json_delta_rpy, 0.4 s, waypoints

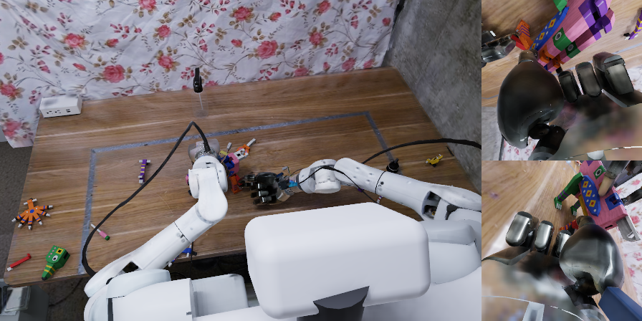R 525 15 57, 31 95 6, -8 -3 100, 11, tips 4 -161 235, 4 -180 236, 9 -149 145, 31 -152 139, 49 -153 126. L 549 73 117, 10 -23 -97, 91 41 0, 42, tips -35 146 228, -35 201 226, -17 158 128, 3 162 122, 21 171 111. Camera -174 120 1060, 61 -9 -78, -15 -99 0

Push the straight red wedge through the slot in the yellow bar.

{"right": {"position": {"x": 0.4, "y": 0.9, "z": 3.6}, "rotation": {"roll": -1.7, "pitch": 4.1, "yaw": -0.2}, "grip": 0.00}, "left": {"grip": 0.00, "thumb": {"thumb_x": -0.1, "thumb_y": -0.2, "thumb_z": 0.0}, "index": {"index_x": 0.2, "index_y": -0.6, "index_z": -0.1}, "ring": {"ring_x": 0.0, "ring_y": -0.1, "ring_z": 0.1}}}
